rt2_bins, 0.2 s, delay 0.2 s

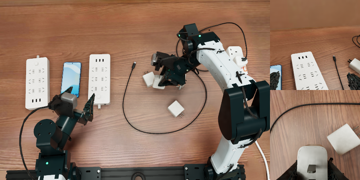R 332 -81 108, -17 57 -81, 94 -15 -30, 27. L 268 195 184, 92 -36 -19, -35 -93 8, 75. Camera 47 29 905, 30 -1 -95, -3 -100 0

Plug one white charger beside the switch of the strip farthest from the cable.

0 132 139 140 133 175 87 255 135 113 128 101 141 105 45
